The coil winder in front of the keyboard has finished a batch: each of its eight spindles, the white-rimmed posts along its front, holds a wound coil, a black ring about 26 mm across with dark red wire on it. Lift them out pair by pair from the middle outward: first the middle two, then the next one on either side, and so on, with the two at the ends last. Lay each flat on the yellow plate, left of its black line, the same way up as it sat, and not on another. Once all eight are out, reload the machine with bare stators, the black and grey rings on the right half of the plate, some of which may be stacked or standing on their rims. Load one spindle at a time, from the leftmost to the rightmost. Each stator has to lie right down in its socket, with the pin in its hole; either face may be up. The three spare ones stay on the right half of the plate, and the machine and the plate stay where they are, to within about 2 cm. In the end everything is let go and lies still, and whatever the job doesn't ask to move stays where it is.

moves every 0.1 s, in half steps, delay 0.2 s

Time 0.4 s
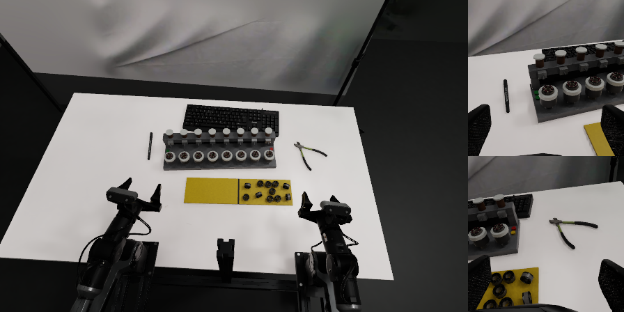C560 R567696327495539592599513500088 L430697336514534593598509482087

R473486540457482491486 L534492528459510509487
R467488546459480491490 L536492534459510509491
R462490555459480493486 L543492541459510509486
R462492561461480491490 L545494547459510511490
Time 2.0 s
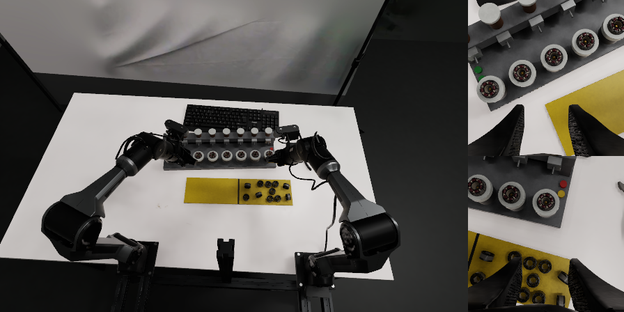C560 R541701364484592536596506529040 L458700365511592539590508456036

R471528538487490493500 L546524525484506505500
R470532534489490493500 L546526523486506505500
R464536537489488493500 L552532526484508505500
R459542543487488493500 L558536530484508505500
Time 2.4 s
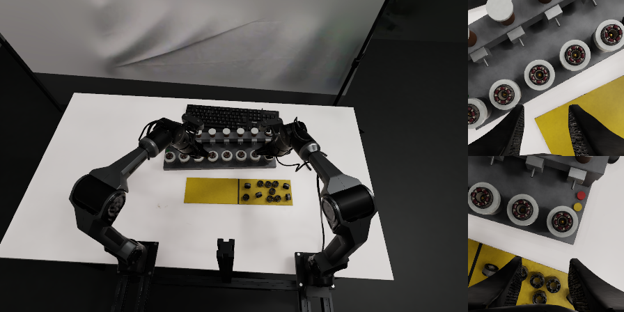C560 R534707372485595528594505534040 L466705371508595530588508452036

R472530528491490493500 L543526519488506503500
R477528522491490493500 L537524511490506503500
R479524518494492494500 L535520510490506503500
R481524519494492494500 L535520510492506503500
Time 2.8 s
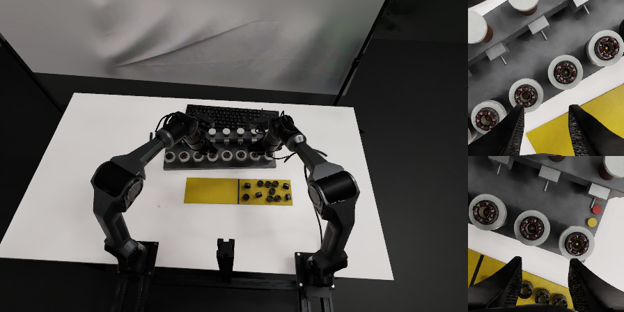C560 R528713377486597522592504538040 L472711376506597523586507450036

R483522515496492494500 L530518506492506503500
R487518513496494494500 L526516504494504500500
R491514511496494496500 L522512502494504500500
R493512509498496496500 L520508501494504500500
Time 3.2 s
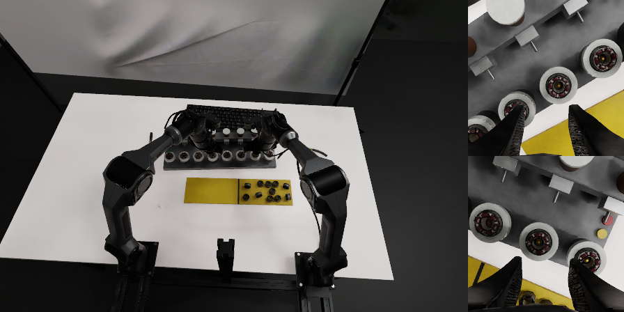C560 R525717380487597519591504541040 L476715378505598520585507448036

R493512509498496496500 L520506501494504500500
R493512509498496496500 L520508501496504500500
R491510509498496496500 L520508501
R496506504 L518504497
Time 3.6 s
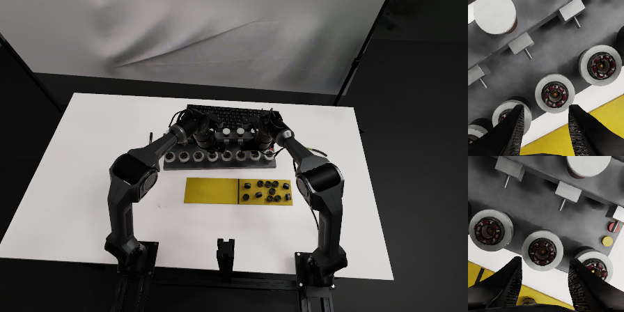C560 R523719382488598518591504542040 L478717379504598518584506447036

L514500497
L510496495
L510496497
L510496495
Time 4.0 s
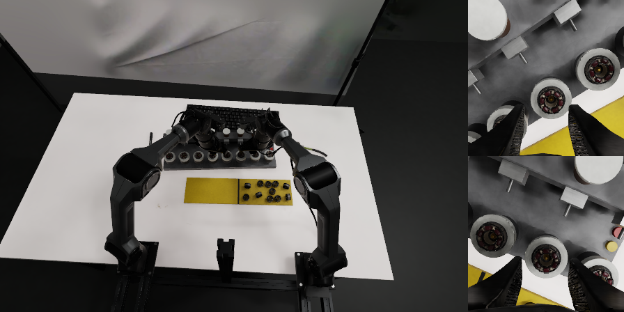C560 R522720382488598517590504543040 L479718379504598517584506446036

L510496495
L506498496
L504498498
hold
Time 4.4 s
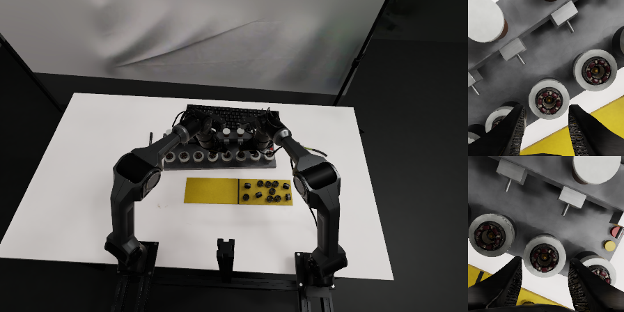C560 R523720382489598517590503543040 L480717379504598517584506446036

hold
hold
hold
L502510502498502500500
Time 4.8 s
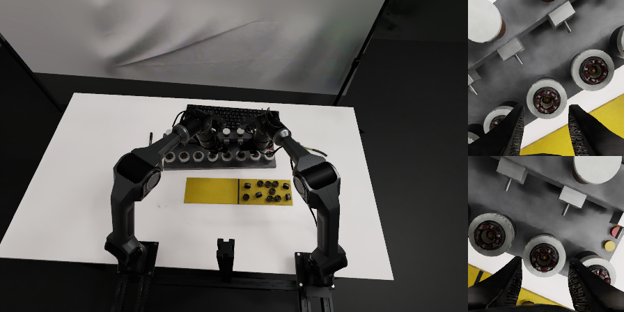C560 R523720382489598517590503544040 L480717379504598517584506446036

L504522504
L502536504494500502500
L502544504494500504500
L502544506494500504500
L502542506
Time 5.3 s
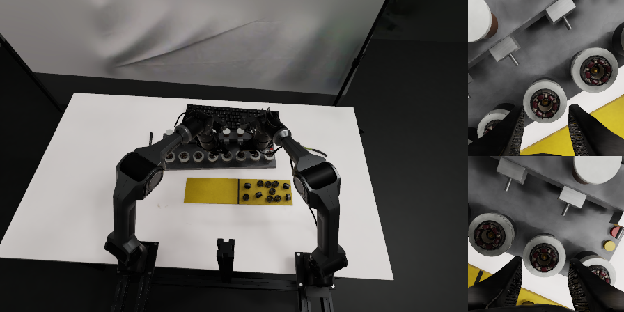C560 R523720382489598517590503544040 L480722379503599513583505445036

L502526506
L502512506
L500508506
L500508504
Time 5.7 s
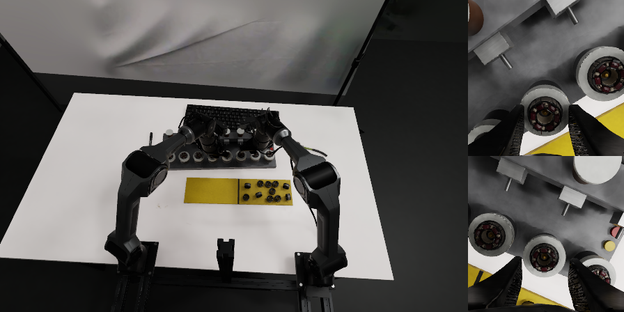C560 R523720382489598517590503544040 L481726379502599511583505445036

L498508502
L498506502
L498506502500498500476
L498504502500498500476
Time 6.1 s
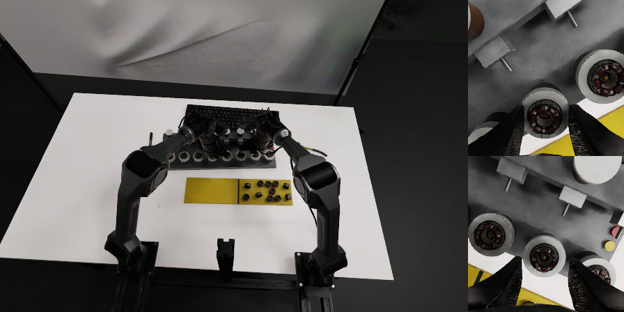C560 R523720382489598517590503544040 L481726379502599512583505445036

L496502500500500502488
L500500498500500502488
L500484498498500500488
L498470498
L495460480500502500490
L494454466502504500490
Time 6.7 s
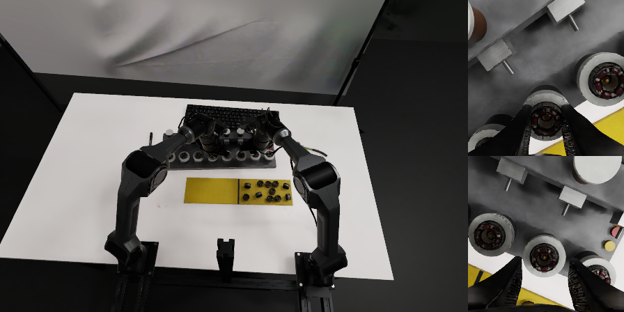C560 R523720382489598517590503544040 L481726380502599512583505445024

L490468441502508500490
L487486423502510500490
L487498431504510498490
L490510437504510496490
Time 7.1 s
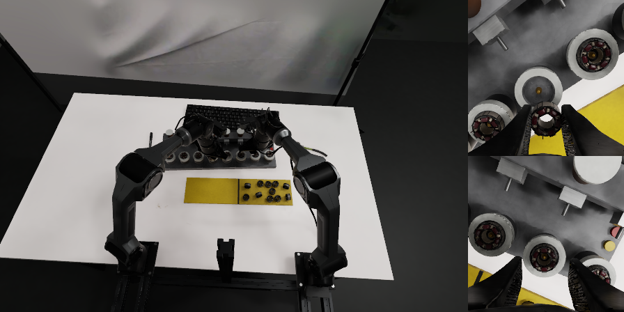C560 R523720382489598517590503544040 L479723371502599512581505442024

L492518438506512496490
L494520440506510496490
R486500499500498500500 L496524438506510496490
R472500500500494500500 L496526438506510494490
